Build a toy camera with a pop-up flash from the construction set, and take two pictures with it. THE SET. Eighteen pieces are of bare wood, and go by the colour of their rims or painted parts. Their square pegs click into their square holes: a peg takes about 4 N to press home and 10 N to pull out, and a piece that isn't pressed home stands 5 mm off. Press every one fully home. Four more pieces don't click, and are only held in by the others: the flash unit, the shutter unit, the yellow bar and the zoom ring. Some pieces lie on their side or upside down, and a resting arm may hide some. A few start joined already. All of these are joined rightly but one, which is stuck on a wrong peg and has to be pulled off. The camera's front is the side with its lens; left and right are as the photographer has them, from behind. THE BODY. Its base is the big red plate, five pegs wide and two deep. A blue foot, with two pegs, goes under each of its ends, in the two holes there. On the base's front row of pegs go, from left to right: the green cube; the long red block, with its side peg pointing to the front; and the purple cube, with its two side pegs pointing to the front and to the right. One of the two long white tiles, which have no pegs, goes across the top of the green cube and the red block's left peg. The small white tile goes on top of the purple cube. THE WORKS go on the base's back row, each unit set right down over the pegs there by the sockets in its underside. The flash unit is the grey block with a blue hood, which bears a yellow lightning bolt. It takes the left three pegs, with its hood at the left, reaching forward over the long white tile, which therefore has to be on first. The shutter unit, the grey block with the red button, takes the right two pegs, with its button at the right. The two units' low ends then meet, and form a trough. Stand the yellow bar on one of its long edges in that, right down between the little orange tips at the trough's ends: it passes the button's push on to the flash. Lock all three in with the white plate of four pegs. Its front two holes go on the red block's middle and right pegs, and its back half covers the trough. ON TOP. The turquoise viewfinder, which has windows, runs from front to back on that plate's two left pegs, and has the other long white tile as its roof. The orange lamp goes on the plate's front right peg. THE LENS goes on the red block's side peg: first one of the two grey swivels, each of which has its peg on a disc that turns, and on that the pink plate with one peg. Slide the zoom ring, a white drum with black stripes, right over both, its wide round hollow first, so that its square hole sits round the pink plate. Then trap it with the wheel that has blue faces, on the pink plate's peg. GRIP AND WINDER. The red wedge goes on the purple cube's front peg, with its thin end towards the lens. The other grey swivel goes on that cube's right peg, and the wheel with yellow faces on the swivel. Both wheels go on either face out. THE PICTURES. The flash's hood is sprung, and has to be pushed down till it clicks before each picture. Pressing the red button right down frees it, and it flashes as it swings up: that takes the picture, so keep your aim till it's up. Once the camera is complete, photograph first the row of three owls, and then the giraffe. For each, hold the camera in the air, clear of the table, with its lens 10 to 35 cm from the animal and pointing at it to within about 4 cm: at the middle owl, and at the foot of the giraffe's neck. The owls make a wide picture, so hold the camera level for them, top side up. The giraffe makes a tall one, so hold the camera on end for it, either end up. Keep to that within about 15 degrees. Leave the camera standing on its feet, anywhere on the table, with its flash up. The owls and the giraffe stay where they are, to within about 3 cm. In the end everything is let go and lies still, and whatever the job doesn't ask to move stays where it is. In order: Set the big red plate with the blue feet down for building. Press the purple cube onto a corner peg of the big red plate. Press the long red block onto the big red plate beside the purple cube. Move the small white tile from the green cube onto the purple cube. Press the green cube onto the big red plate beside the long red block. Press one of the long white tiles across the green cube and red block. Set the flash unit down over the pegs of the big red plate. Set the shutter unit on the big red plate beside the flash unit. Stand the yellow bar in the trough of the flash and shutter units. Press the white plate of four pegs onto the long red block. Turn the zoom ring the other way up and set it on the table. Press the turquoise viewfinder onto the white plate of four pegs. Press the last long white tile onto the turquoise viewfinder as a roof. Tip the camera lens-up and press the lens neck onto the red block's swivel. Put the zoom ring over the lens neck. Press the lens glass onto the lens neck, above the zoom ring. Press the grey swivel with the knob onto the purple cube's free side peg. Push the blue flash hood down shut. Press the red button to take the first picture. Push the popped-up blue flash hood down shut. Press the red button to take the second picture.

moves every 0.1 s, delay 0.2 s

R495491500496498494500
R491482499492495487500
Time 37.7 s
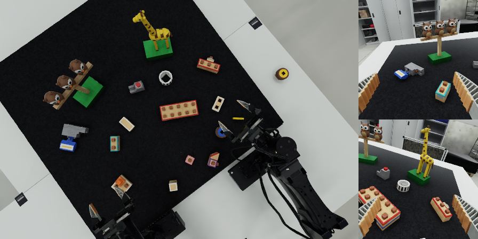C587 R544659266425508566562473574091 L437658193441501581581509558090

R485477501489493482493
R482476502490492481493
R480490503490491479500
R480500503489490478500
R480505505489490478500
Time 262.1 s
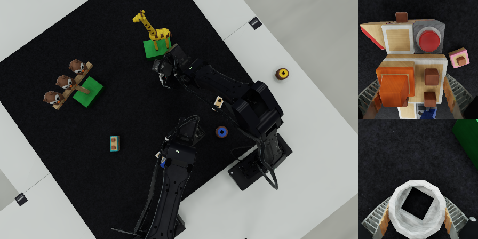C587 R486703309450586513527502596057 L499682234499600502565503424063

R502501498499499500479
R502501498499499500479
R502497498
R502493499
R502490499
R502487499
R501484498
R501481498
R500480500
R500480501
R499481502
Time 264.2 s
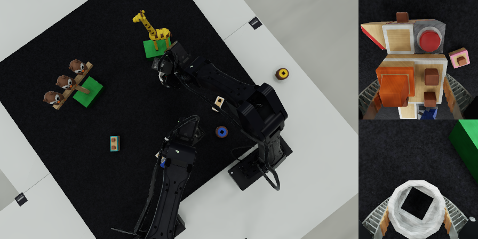C587 R486698308450586512527502596057 L498682234499600502565503424063

R500504500
R500504500
R500504500
R500503500
R500503500
R500504500
R500504500
R501504500 L499500500
R501504500 L498500500
R501504499
R500504499
R501504499
R501503500
R501502500
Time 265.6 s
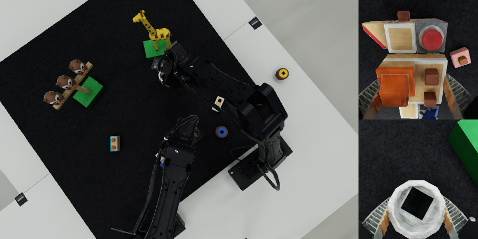C587 R486698308450586512527502596057 L498682235498600502565503424063

hold
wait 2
L501502499
L501504499499500500490
L501505499
L501505500498500500490
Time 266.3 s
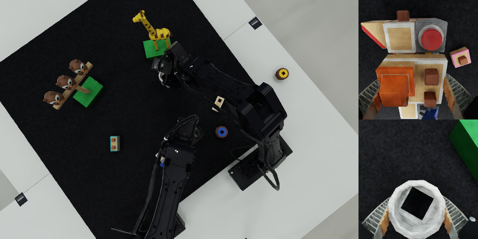C587 R486698308450586512527502596057 L498683234498600502565502424063

L501504500
L501503500
L500503500500500500490
L500504500502500500490
L500504500
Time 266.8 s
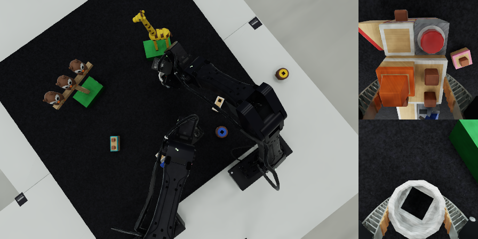C587 R486698308450586512527502596057 L498685234498600501565502424063

hold
hold
hold
hold
hold
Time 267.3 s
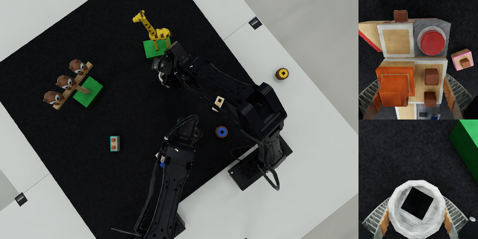C587 R486698308450586512527502596057 L498686234499600502565502424063

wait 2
L500508496497500500490
L500516491494500500490
L499515491494500501490
L499520488492500501490
L499523484490500501490
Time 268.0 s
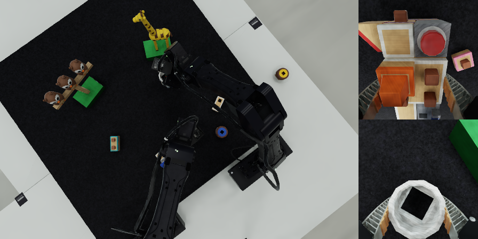C587 R486698308450586512527502596057 L498686234499600502565503424063

L499523484489500501490
L499521484490500501490
L498521484490500501490
L498512490493500501490
L499503496497500501490
L499503496497500501490
L499503496497500501490
L499503496497500501490
L499503496497500501490
L499504496497500501490
L499503496497500501490
L499503496497500501490
L499503496497500501490
L499503496
L499503496
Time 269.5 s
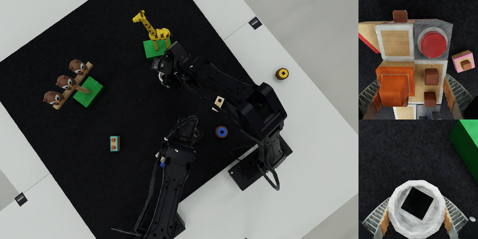C587 R486698308450586512527502596057 L498687234499600502565502424063

L499503496
L499503496
L499503497
L499500498499500500490
L500497500501500500490
L500498500
L500499499
L500499500501500500514
L500499500501500500510
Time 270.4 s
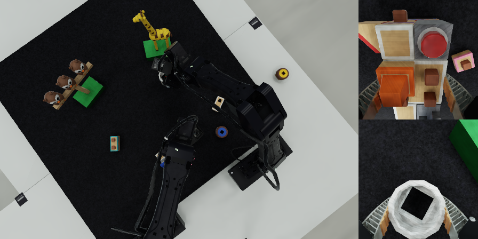C587 R486698308450586512527502596057 L498687234499600502565502424063

L500499500501500500508
L501493505504500499500
L501492506504500499500
L502493506504500499500
L502493505504500499500
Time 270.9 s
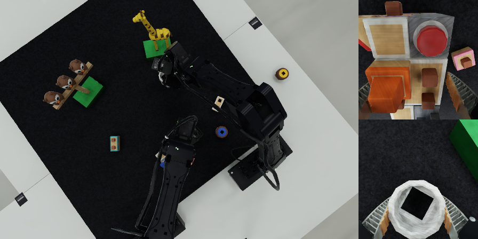C587 R486698308450586512527502596057 L497688233497600499565501424073

L502493505504500499500
L502493505504500499500
L501481505504500499500
L501470504503500499500
L501460504
L501455503
L499463506504493497500
L496473509507486495500
L495482514509481493504
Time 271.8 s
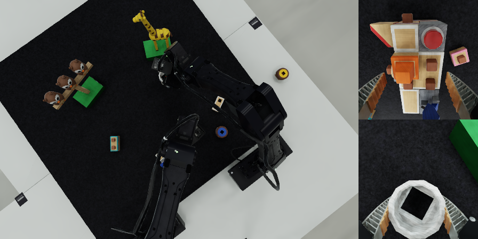C587 R486698308450586512527502596057 L498678236499600503566503425073

L494486521512477491500
L494490525513476489500
L495493526514476488500
L495493528515476487500
L495492529516476487500
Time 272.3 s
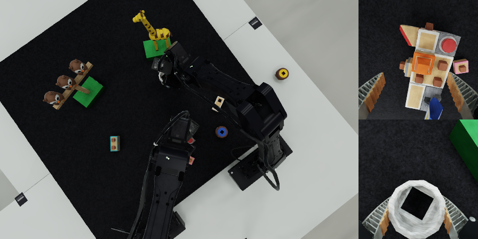C587 R486698308450586512527502596057 L495673240503599514580506441076

R494488495495504503490 L495490531516476486500
R488476489489509507490 L495489532517476485500
R484467486484513510490 L494488531517476484500
R479459483481515512490 L493487530517477484500
R477455481480516513490 L492485531518477483500
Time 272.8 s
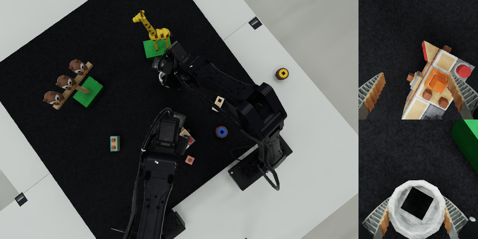C587 R486698307450586509531508595057 L491674246509595530594502467076

R476451479479516513490 L491484531519478483500
R478450478479516513490 L490483530519478482500
R478448479479516513490 L490481529519479482500
R479449479478515512490 L489478529520480482500
R480449479477515511490 L489477528520480481500
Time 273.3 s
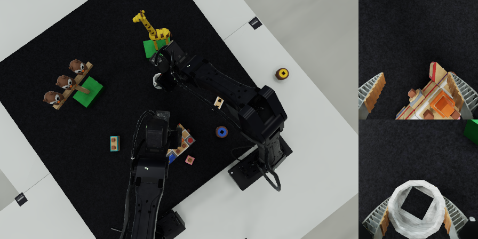C587 R481691300442582498547535581057 L487674251513587547599489494076

R481450478477514511490 L488475526520481481500
R482450476476514510490 L487474525521481480500
R483450475476513509490 L486472523521482480500
R483449475476512509490 L485471522522482480500
R484449475476512508490 L485468520522483479500
